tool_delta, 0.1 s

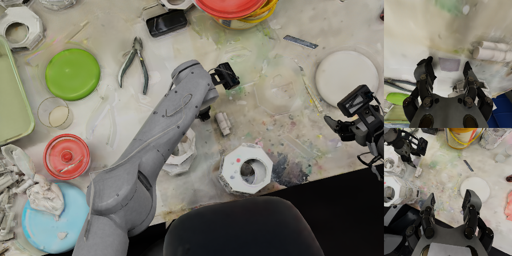R 338 1079 233, -48 64 60, 78 1 62, 69. L 15 1275 282, 4 100 3, 50 1 -87, 68. Camera 1286, 0 99 17, 100 0 0

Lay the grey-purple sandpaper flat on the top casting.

R500500500500500500501 L501500500500500500468
